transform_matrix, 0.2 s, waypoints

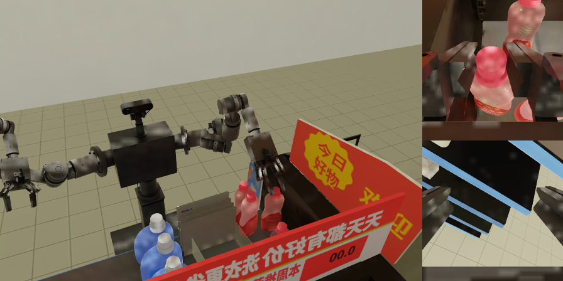R 389 -548 65, 78 -1 -62, 30 -87 40, 74. L 828 303 213, 79 -2 -61, -3 -100 -1, 26. Base. Camera 1474 -236 973, -75 34 -56, 41 91 0
right matrix: 0.543 0.302 0.783 0.389 0.497 -0.868 -0.010 -0.548 0.676 0.395 -0.622 0.065; gripper: 0.074
left matrix: 0.614 -0.032 0.789 0.828 -0.029 -0.999 -0.019 0.303 0.789 -0.011 -0.615 0.213; gripper: 0.026
base: 0.000 0.000 0.000

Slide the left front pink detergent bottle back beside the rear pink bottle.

right matrix: 0.543 0.302 0.783 0.389 0.497 -0.868 -0.010 -0.548 0.677 0.394 -0.622 0.065
left matrix: 0.614 -0.032 0.789 0.834 -0.028 -0.999 -0.019 0.303 0.789 -0.011 -0.614 0.212; gripper: 0.000
